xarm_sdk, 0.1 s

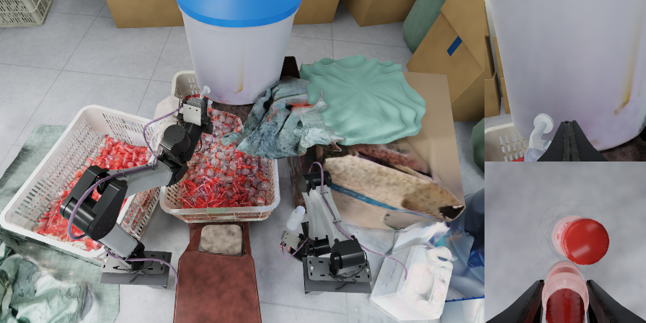R 137 -240 60, 16 35 -93, 91 -41 0, 29. L 429 118 667, 94 -28 17, -28 -96 0, 0. Camera -164 -1 1324, 50 0 -86, 3 -100 2
right.set_servo_cartesian([136.9, -240.1, 59.5, -180.0, -22.3, 65.6])
right.set_gripper_position(280)
left.set_servo_cartesian([429.5, 118.0, 666.6, -0.9, -80.0, 164.5])
left.set_gripper_position(0)

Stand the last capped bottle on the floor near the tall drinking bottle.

right.set_servo_cartesian([135.8, -240.9, 53.2, -179.5, -21.9, 65.5])
right.set_gripper_position(0)
left.set_servo_cartesian([438.7, 115.7, 666.6, -0.3, -80.0, 163.8])
